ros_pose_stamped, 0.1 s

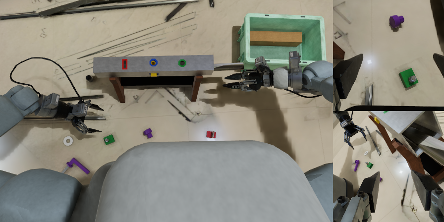R 357 -199 269, 6 91 -42, 77 -31 -56, 44. L 234 284 155, -16 -73 -67, -98 2 21, 89. Camera 101 26 1196, 16 0 -99, -2 -100 0
right_pose: {position: {x: 0.3567, y: -0.1991, z: 0.2685}, orientation: {x: -0.768, y: -0.344, z: -0.254, w: 0.476}}
right_gripper: {position: 0.0437}
left_pose: {position: {x: 0.2341, y: 0.2836, z: 0.1551}, orientation: {x: 0.668, y: -0.623, z: 0.209, w: 0.349}}
left_gripper: {position: 0.0889}

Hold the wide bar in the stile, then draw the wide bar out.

right_pose: {position: {x: 0.3494, y: -0.2038, z: 0.2619}, orientation: {x: -0.772, y: -0.312, z: -0.256, w: 0.491}}
right_gripper: {position: 0.0442}
left_pose: {position: {x: 0.2156, y: 0.2960, z: 0.1292}, orientation: {x: 0.685, y: -0.605, z: 0.219, w: 0.341}}
left_gripper: {position: 0.0894}
